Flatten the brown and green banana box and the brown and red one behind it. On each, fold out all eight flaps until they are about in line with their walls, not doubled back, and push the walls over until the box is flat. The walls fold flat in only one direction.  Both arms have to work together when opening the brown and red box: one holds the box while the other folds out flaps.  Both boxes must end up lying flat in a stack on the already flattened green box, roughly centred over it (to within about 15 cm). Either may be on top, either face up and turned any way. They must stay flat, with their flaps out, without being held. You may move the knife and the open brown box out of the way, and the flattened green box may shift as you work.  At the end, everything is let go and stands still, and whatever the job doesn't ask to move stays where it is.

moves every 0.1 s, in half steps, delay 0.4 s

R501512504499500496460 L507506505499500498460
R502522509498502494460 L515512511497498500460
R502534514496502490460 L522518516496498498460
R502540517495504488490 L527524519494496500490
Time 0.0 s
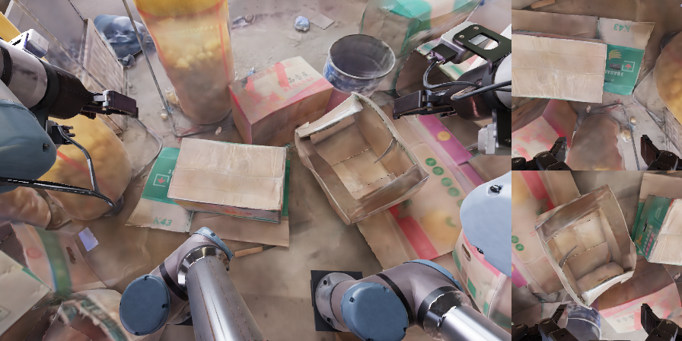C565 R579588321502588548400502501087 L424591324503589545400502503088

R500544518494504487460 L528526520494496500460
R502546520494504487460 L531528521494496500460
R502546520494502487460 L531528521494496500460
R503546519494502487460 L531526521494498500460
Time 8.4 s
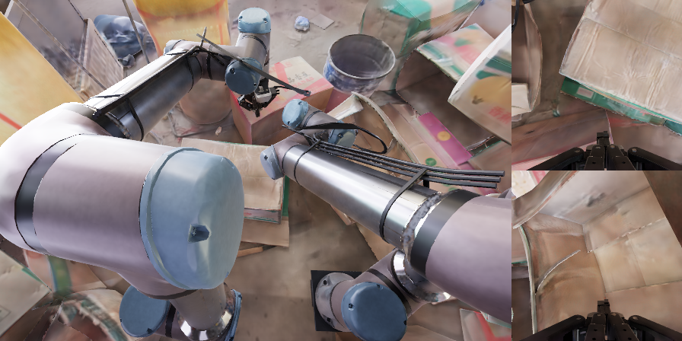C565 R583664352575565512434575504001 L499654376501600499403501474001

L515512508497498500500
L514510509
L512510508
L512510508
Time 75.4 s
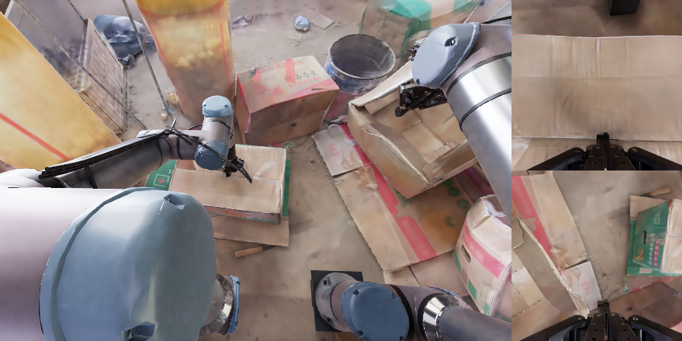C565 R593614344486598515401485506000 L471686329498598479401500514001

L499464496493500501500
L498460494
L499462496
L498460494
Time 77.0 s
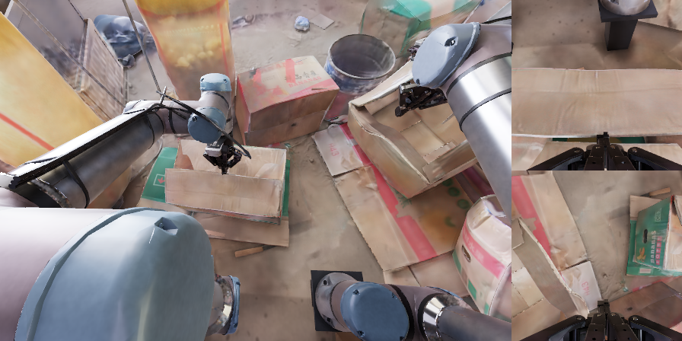C565 R593614344486598515401485506000 L469670324496594465401500513001

L494474468
L494474463
L493474461
L493474458
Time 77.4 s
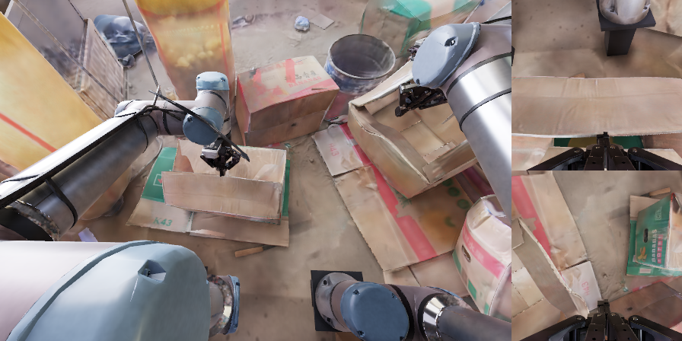C565 R593614344486598515401485506000 L469666320496594465401500513001

L493472458
L494472457
L494472457
L493476456
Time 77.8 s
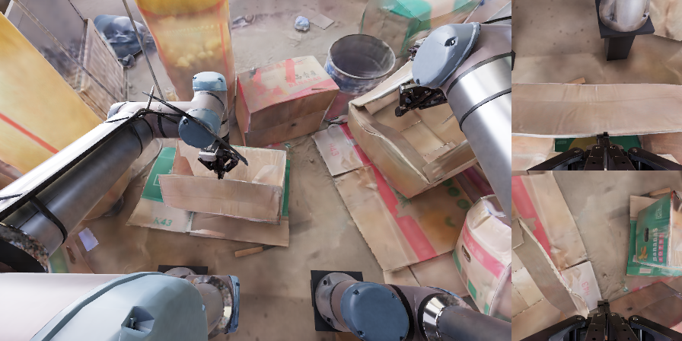C565 R593614344486598515401485506000 L468663316496594465401500513001

L495480454
L493484453
L493486453
L492488451
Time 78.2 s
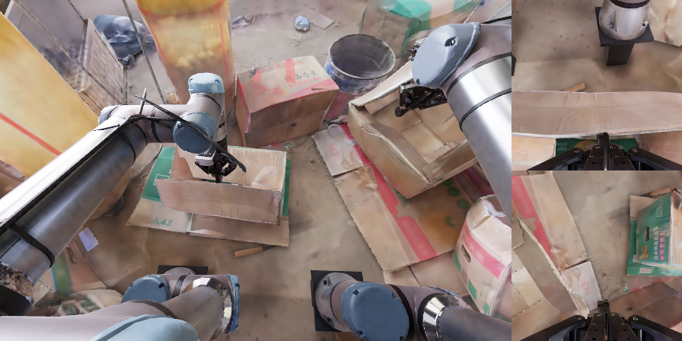C565 R593614344486598515401485506000 L467659311496594465401500513001

L493488450
L493488450
L495488451
L496484471500500500540
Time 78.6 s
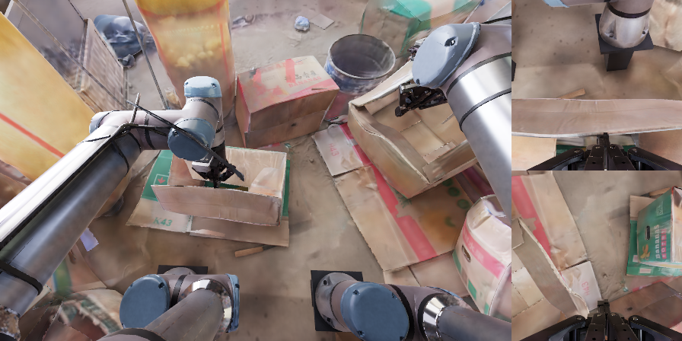C565 R593614344486598515401485506000 L466658306496594465401500513001

L499478493500502500540
L502474511500502500540
L505470524500502500540
L508466533500502500540
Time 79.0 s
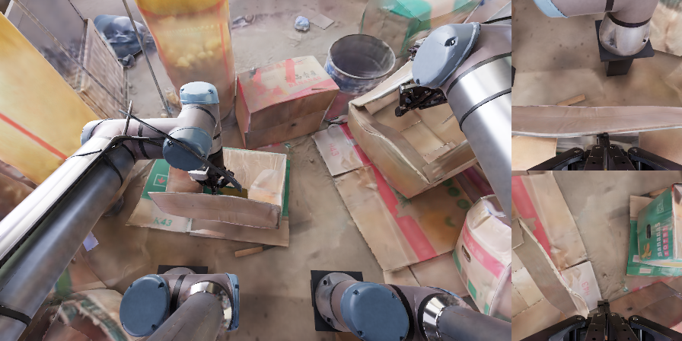C565 R593614344486598515401485506000 L466656300496594465401500513001

L509466535500502500540
L509468535501502502529
L511484533504512502529
L513500533507520505517
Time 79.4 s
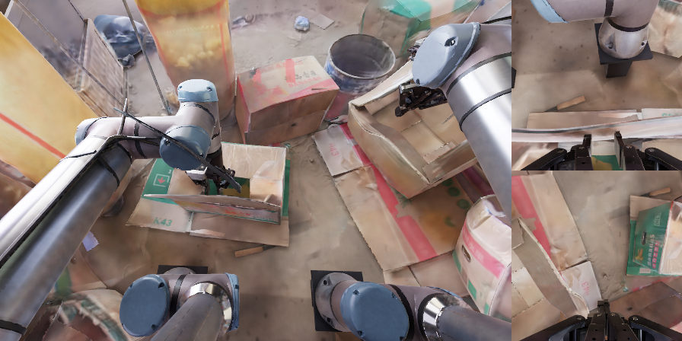C565 R593614344486598515401485506000 L466653301495594465401500514041

L516514534510530505500
L514516528510526505500
L512522526510528505500
L511526525508526503500
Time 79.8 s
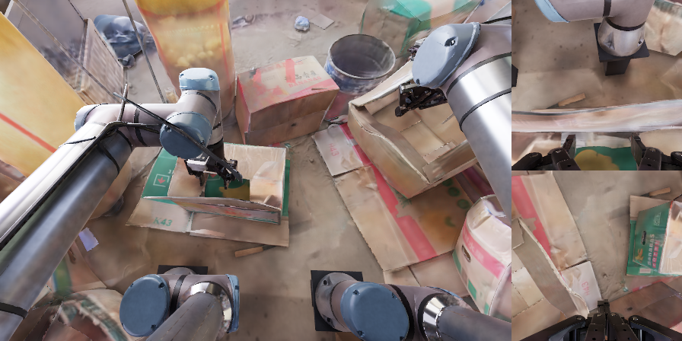C565 R593614344486598515401485506000 L467650305494594466401500517070

L512532526508528503500
L514536528508530503500
L511530522505524503500
L508528522508532503500
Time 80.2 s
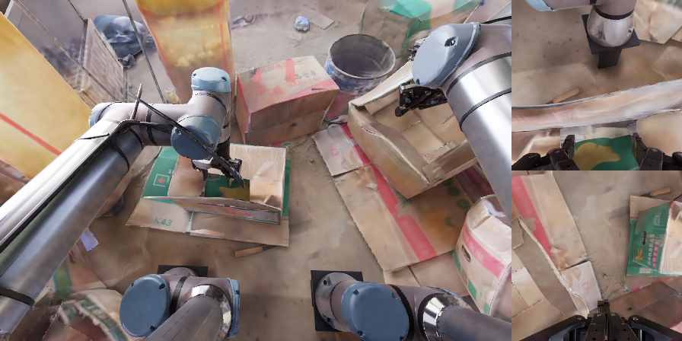C565 R593614344486598515401485506000 L468652309488595471404497528070

L508526522510542502500
L507528523511552501500
L507528526513558502500
L507530529513562502500
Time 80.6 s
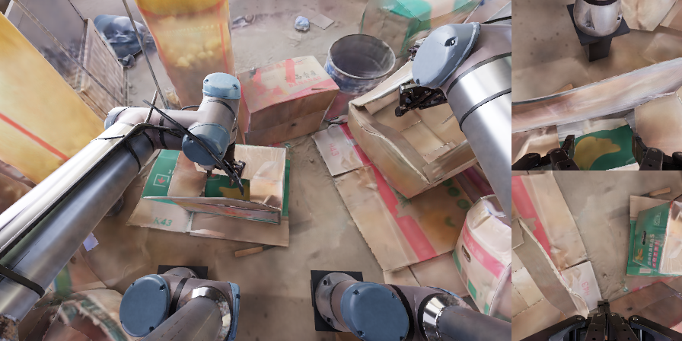C565 R593614344486598515401485506000 L470656312484596476408494538070

L508532530513564502500
L508534533514566501500
L508534533514566501500
L509534535514566501500
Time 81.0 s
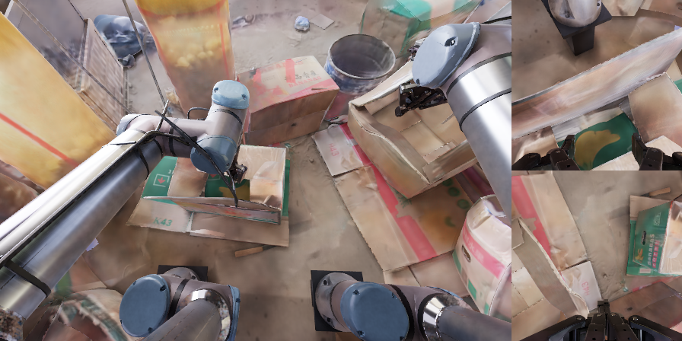C565 R593614344486598515401485506000 L470660315479597485418491557070

L509534535514566501500
L507528526510550502500
L507528526510550502500
L505528527510550502500
